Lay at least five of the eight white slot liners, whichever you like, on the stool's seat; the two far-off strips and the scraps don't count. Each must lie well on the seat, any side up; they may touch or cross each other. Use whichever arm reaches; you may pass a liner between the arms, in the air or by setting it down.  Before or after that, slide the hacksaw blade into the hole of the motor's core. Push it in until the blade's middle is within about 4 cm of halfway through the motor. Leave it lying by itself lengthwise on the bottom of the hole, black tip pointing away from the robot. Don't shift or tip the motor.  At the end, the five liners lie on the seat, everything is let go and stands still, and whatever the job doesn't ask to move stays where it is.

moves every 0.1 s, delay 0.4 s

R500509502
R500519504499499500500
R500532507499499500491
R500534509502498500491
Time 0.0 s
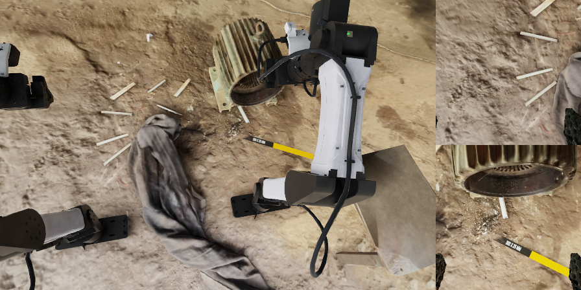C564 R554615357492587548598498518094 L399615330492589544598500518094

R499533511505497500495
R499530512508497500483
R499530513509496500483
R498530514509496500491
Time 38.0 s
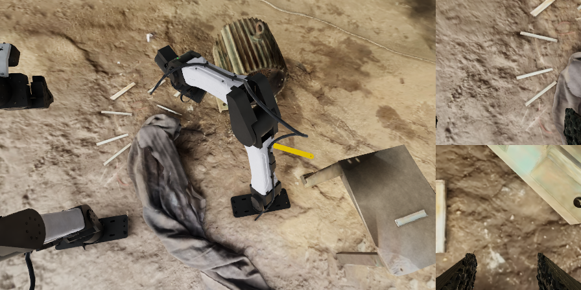C564 R497670385527584547585502448047 L399615330492589544598500518094

R482511533512497488500
R488503525511498489500
R491501522510498490500
R492499519510498490500
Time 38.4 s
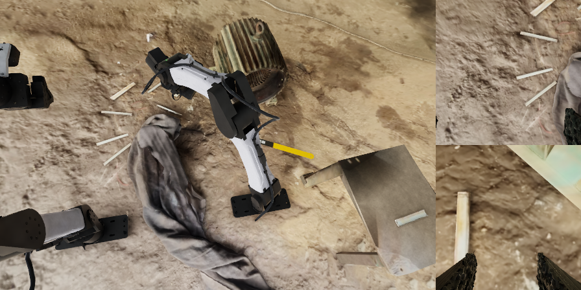C564 R490678395531579553586502448047 L399615330492589544598500518094

R491500519510498491500
R492501516508498490500
R494499513507498491500
R495496511507499491500
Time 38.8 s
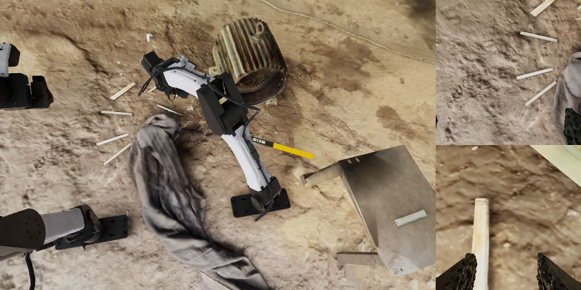C564 R486684403533575558586501449047 L399615330492589544598500518094

R496495509507499492500
R496495509507499492500
R497497508506499491500
R496497508506499491500
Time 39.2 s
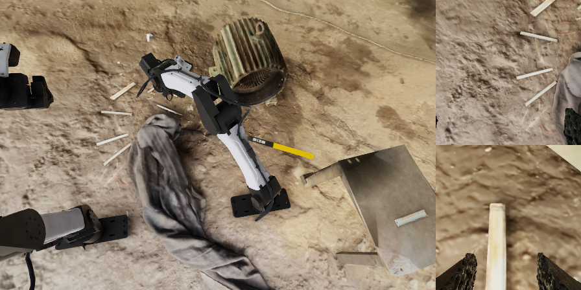C564 R484688407534572561587501450047 L399615330492589544598500518094

R497496508506499492500
R499494505506499492500
R499492504505499492500
R500491503505499492500
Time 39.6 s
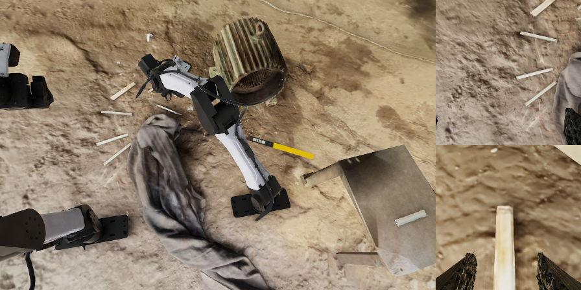C564 R483689409535570562587501450047 L399615330492589544598500518094

R500491502505499492500
R501492502505499492500
R501492502505499492500
R501493501504500493500
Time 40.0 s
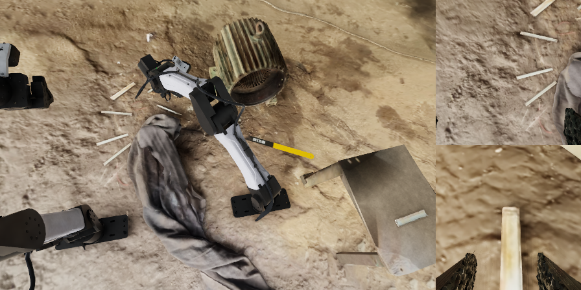C564 R482690410535570563587501451047 L399615330492589544598500518094

R501495502503500495500
R503496502502501497500
R504498500
R503499500
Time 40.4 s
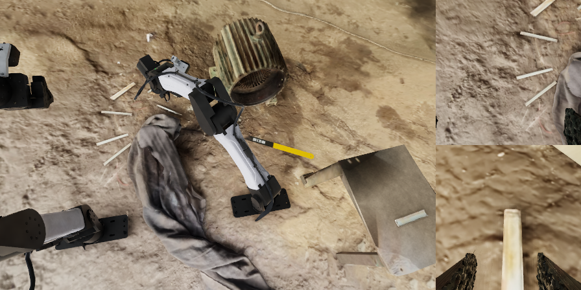C564 R482689410536567565588499452047 L399615330492589544598500518094

R502500499
R502501499
R502502499
R502502499
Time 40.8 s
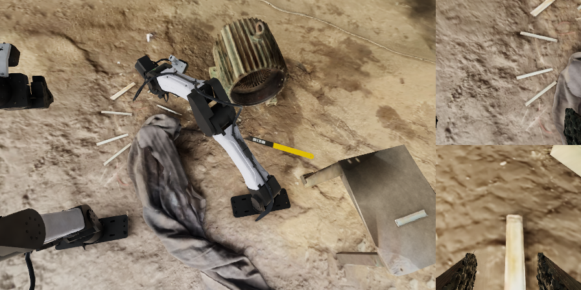C564 R482688411538564567588498452047 L399615330492589544598500518094

R502502499
R501502499
R500502499
hold
R501505497
